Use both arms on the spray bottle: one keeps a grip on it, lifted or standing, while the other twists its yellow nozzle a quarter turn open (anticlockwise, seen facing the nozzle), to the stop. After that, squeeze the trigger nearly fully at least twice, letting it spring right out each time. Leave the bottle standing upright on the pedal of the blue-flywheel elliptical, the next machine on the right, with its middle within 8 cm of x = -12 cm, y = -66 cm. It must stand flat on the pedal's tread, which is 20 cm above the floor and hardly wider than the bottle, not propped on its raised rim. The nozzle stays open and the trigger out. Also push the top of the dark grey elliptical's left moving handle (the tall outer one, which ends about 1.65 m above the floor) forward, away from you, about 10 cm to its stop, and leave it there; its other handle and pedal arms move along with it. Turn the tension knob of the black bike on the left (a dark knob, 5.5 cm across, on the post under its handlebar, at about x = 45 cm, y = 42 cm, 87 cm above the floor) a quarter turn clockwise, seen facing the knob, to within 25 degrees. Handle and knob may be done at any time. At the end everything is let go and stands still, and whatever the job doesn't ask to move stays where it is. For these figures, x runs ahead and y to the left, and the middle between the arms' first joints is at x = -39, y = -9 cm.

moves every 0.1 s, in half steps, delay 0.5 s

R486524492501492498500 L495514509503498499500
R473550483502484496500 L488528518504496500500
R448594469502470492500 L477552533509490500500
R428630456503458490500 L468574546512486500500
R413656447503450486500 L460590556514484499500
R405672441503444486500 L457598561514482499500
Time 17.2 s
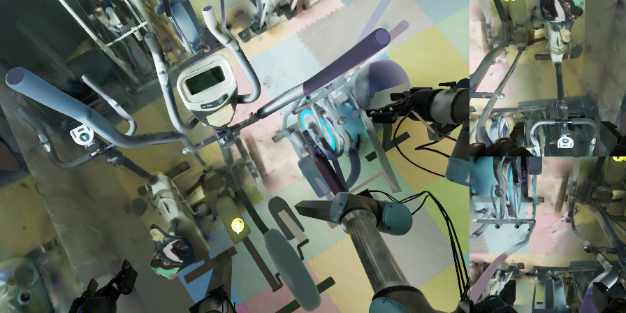C580 R606664321475588540414500448088 L418664208476588542413500451088

R401680436504442484500 L455604564514482499500
R400684433504440484500 L455606564514482499500
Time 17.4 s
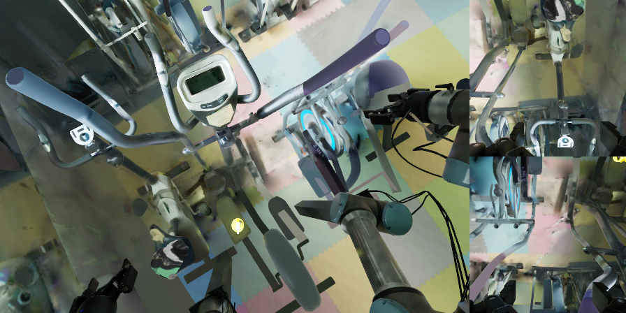C580 R605666320475588539416500446088 L418666209476587543413500451088

R399686431504440484500 L454606563516482500500
R400688429504440484500 L454606563516480500500
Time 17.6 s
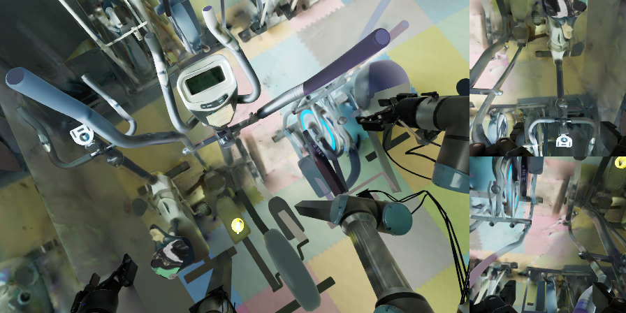C580 R601673318474589538420502440088 L416670211475586544414501449088

R401688427503440486500 L454606563517480498500
R402688425503440486500 L454608563517480498500
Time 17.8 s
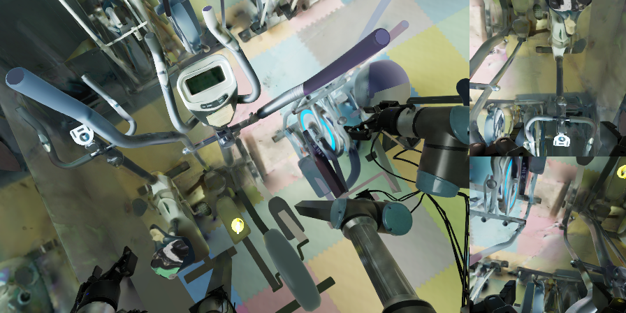C580 R595684315472589535428505431088 L414675215474585546416503446088

R404688422503438486500 L454608563517480498500
R406688418504438484500 L454608563516482500500
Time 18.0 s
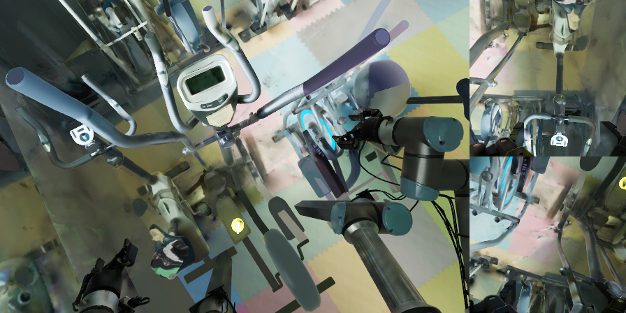C580 R589695311471590533437508422088 L411682219472584547418505443088

R407686417506438485500 L454608563516482500500
R410686414506438485500 L454606563516482500500
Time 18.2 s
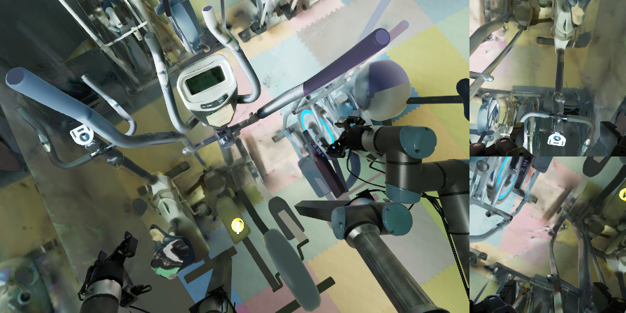C580 R583706307470591529448510415088 L408688223470582549420507440088

R411686412506440485500 L454606563516482500500
R412686411504440484500 L454606563517480498500
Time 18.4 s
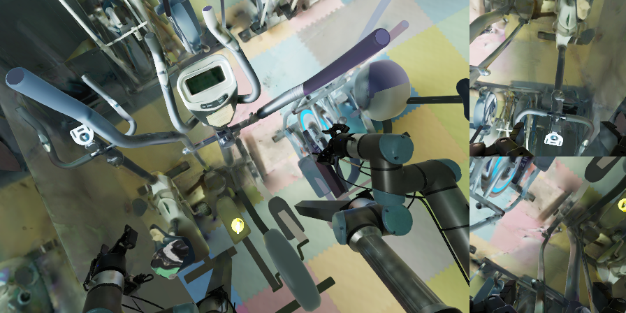C580 R577717303469591526459512409088 L406694227469580551423510437088

R414686407504440484500 L454606563517480498500
R417686406504438484500 L454608563517480498500
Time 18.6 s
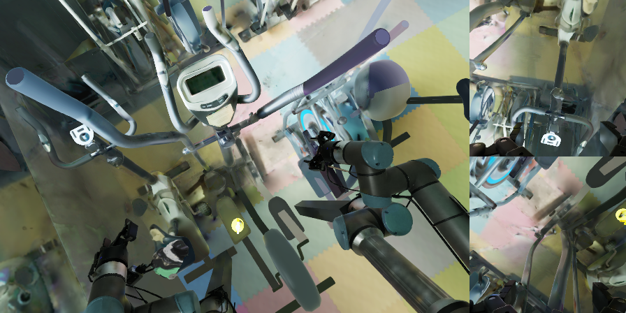C580 R571729298469592523472514405088 L403701231467579552426512434088

R419686403503440486500 L454608563517480498500
R420686401503440486500 L454608563516482500500
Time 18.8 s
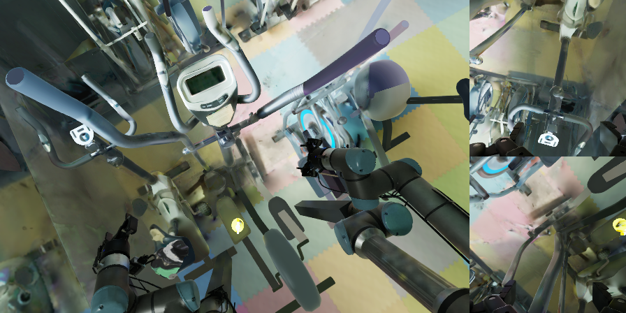C580 R565740293469593520485516402088 L400707235465577553428514432088

R423686400503440486500 L454608563516482500500
R423684400503442486500 L454608563516482500500
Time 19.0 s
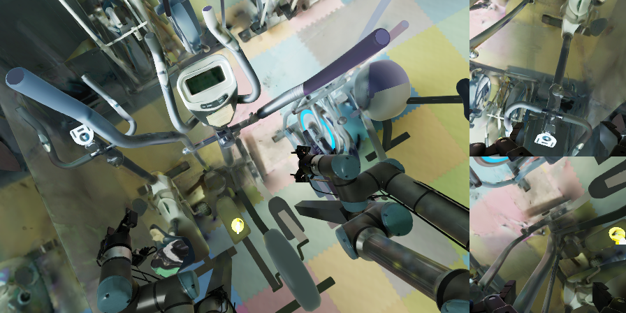C580 R560751288469594517498517402088 L397714239463575555431517430088

R424684398505442487500 L454606563516480500500
R425684397505442487500 L454606563517480498500
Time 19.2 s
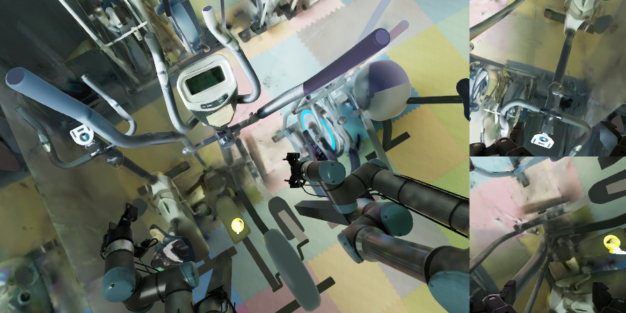C580 R554762283471595514511518402088 L395720243461573556434520428088

R425684395505442487500 L454606563517480498500
R426684393506442485500 L454606566517482498500
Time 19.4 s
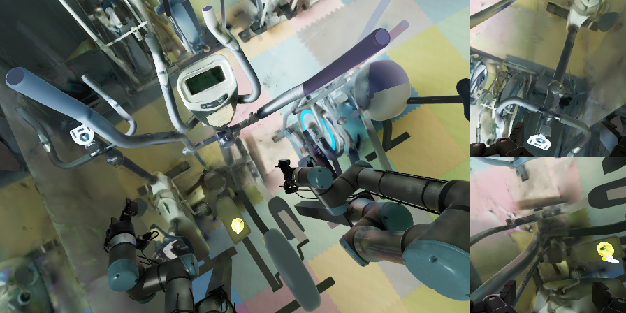C580 R550773277472595511524518404088 L392727247459571557437523426088

R429684392506442485500 L453606565516482500500
R430684391504442484500 L453606565516482500500
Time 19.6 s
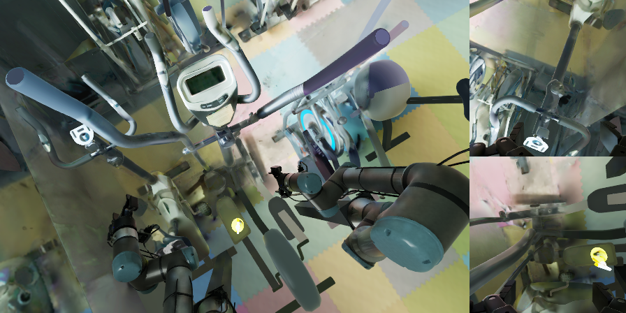C580 R545784271474596508536517408088 L389733251457570557440525424088

R432682387503442486500 L453606565516480500500
R433682385503442486500 L451606564516480500500
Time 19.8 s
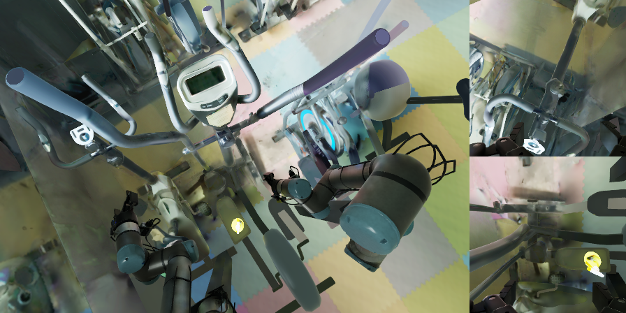C580 R540795265476597506547517413088 L386740255455568558443528423088

R436680385503444486500 L450604566517480498500
R437680383503444486500 L449604568517480498500
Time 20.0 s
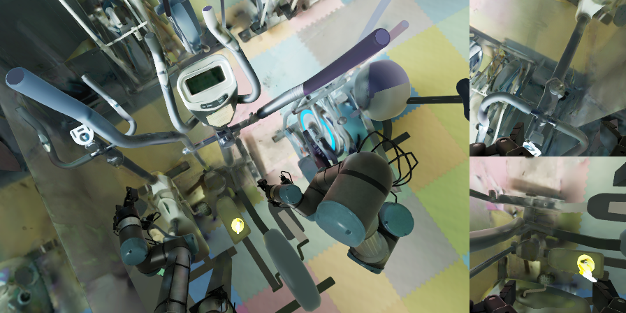C580 R535806259478597504558516420088 L384746259453566558446531422088

R440680380505444487500 L445602570517482498500
R441680379505442487500 L442600568517482498500
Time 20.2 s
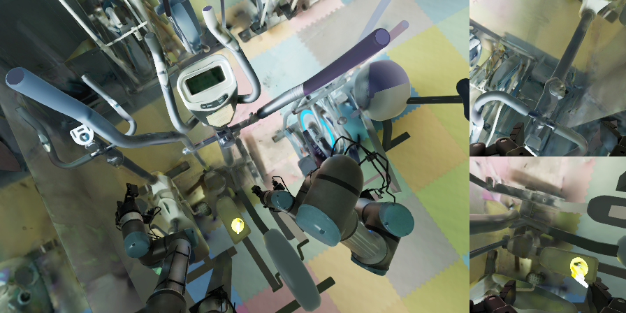C580 R531817252481598502568515428088 L381752263451564559449533421088

R441680379505442487500 L439596569512486500500
R442678377503442486500 L436594570509490500500
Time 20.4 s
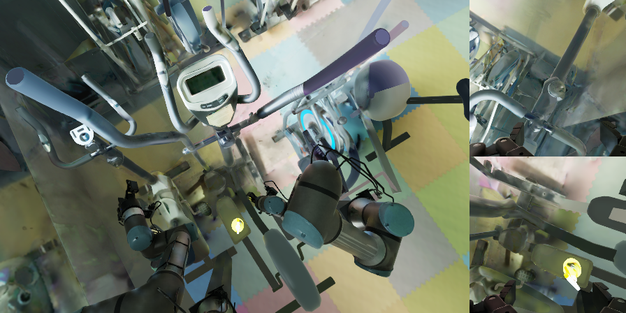C580 R527828246484599501576513437088 L378758267448562559452536420088

R443680380503442486500 L435592572504494500500
R445680380504444484500 L433590572
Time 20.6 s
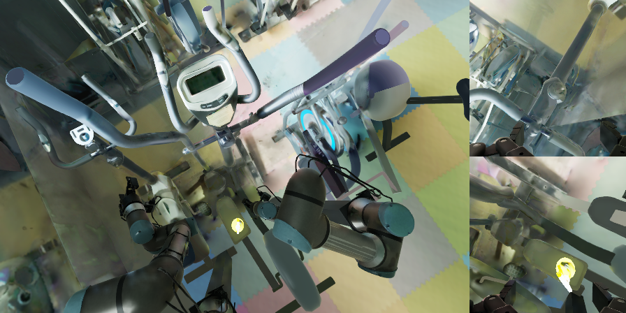C580 R523839239486599500583511446088 L375765271446560559456539419088

R452688393505448487500 L430588573
R456694405504452489500 L429586575
